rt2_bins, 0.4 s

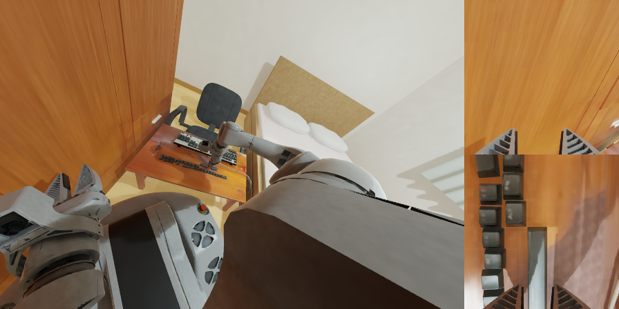R 375 -435 25, 11 -9 -99, 74 -66 14, 23. L 341 67 286, 93 -2 -36, 10 -95 30, 35. Base. Head -43 54. Camera 42 -22 687, 37 -64 -67, -56 -73 39

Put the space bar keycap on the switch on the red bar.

0 130 126 125 126 127 129 204 128 128 128 128 128 128 179 128 128 128 128 128
